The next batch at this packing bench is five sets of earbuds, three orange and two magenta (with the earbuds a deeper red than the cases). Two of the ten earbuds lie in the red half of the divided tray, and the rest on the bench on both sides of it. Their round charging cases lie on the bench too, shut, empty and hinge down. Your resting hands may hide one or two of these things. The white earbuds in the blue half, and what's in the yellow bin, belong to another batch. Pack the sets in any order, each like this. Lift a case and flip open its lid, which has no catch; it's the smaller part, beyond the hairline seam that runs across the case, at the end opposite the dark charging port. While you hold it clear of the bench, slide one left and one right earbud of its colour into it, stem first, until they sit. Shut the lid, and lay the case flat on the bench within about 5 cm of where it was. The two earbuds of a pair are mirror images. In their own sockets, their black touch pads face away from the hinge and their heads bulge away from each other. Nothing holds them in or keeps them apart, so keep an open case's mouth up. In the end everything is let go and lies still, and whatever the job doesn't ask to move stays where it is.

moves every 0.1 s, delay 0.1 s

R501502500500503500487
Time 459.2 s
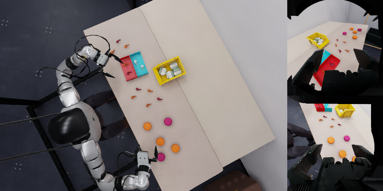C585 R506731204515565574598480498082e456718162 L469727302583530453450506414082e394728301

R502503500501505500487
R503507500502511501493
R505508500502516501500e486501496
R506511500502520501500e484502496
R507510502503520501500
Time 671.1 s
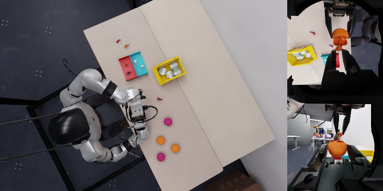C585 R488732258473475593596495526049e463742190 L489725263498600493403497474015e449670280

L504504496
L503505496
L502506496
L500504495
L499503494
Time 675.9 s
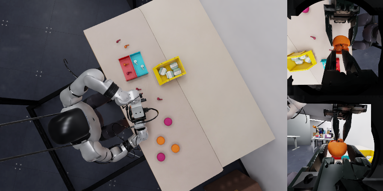C585 R488732258474475593596496526049e463742190 L491729259501599487403498474017e450672281

L502500501
L502500502500499500492
L502501502500499500491
L502503501501499500494
L503502501
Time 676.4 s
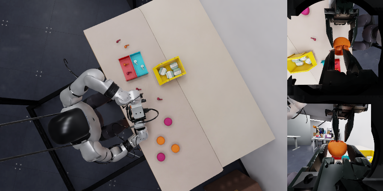C585 R488732258473475593596496527049e463742190 L491729258501599486403498475020e451673281

L503501502
L503500504
L502500504
L502498506
L501496507
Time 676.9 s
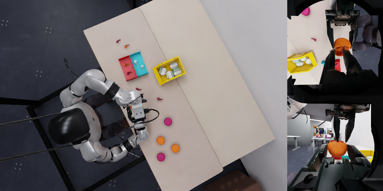C585 R488732258473475593596496527049e463742190 L492729258501599485403497475019e451673281

L498493510499500499495
L495491513496500497495
L493493511495500496492
L492497505495501496493
L493497501494502496495
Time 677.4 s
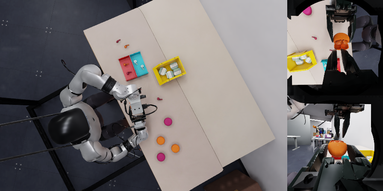C585 R488732258473475593596496527049e463742190 L490726262504598480403499474010e447672286

L494498500495502497495
L495499500496502498495
L495501500496501498500
L497501501
L498501500
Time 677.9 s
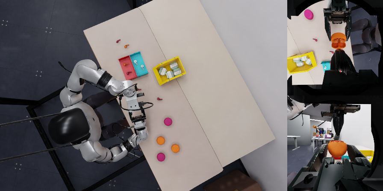C585 R488732258473475593596496527049e463742190 L488725262509596473403502476000e443672290

L499501500500501500505
hold
hold
hold
hold
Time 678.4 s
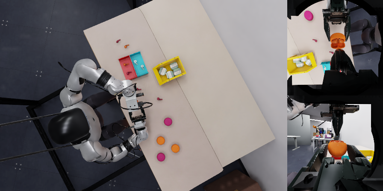C585 R488732258473475593596496527049e463742190 L487725262509595472403502477000e442672292

L500505504497499500500
L500508507493499499500
L499512509490500497500
L499514509490502496500
L499514504492502497500
L501514500494502498500
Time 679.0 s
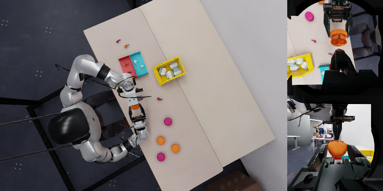C585 R488732258473475593596496527049e463742190 L487730265511591460403501475000e440677297

L501510496497501499500
L502507495
L501500494
L500496494
L500493495
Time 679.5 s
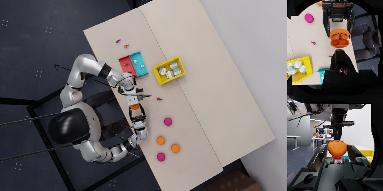C585 R488732258473475593596496527049e463742190 L487733264513589456403502476000e440679299

L501491494
L501491493501501500500
L502490490502501500500
L502491488503501500500
L502492486503501500500
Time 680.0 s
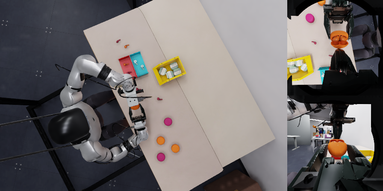C585 R488732258474475593596495526049e463742190 L488730264512591460403502474000e441677297

L502494485503502501500
L502496485504502501500
R499497501 L501498487504502502500
R499497501 L500498492505500502500
R499497501 L501497491504500501500
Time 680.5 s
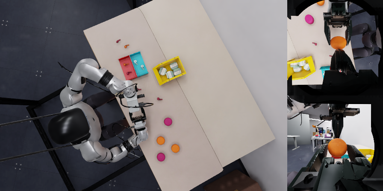C585 R489733258474476594597496526049e463742190 L489729259510594466403502476000e444674292

R499497501 L501496490505501501500
R499497501 L501495490504501501500
R499497501 L501494490504501502500
R499497501 L500492491505500502500
R499498501 L500489495507499502500
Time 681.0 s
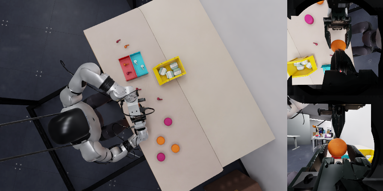C585 R488732258474475593596496526049e463742190 L489727256509596474403502477000e446672287

L501488500506498501500
L501489502505499501500
L501494504503499501500
L502497504
L502499504
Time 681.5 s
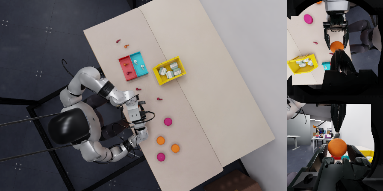C585 R488732258473475593596495527049e463742190 L489723254506598479403501477000e447669282

L502500503
L502500503
L502500503
L501500503
L501500503
L501500503
L501500503
L501500503
L501500502
L501500502
L501500502
L501500502
L501500502
L501500502
L501500502
L501500502
hold
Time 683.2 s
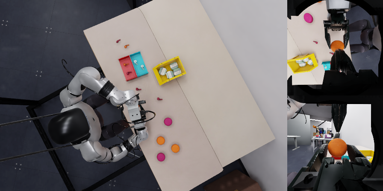C585 R488732258473475593596495527049e463742190 L489723255506598480403501477000e447669282

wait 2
R501502498499502501490
R502504497498504502490
R503509493495510504490
R504512491492514505490
R505513488489517505490
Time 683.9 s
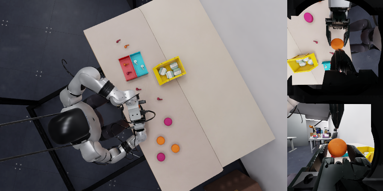C585 R489735256483478596598502518049e460742187 L489723255506598480403501476000e447669282

R507511488489518505490
R508509486489518505490
R509507484490518505490
R510506483489519505490
R510506482489519505490
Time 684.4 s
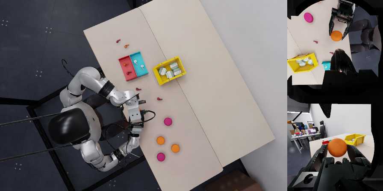C585 R492741249512494599598514488049e450740178 L489723255506598480403501476000e447669282

R510506482489519505490
R510506482489518505490
R510507482489518505490
R510507481488519506490
R510507480489519506490
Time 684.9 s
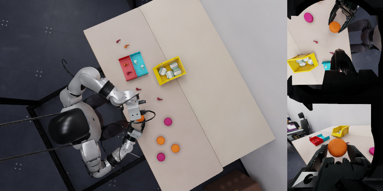C585 R497746241540514590589519458049e443736171 L489723255506598480403501476000e447669282

R510507480488519506490
R510508480488519507490
R509509480488519507490
R508511482488519507490
R508513484488519507490
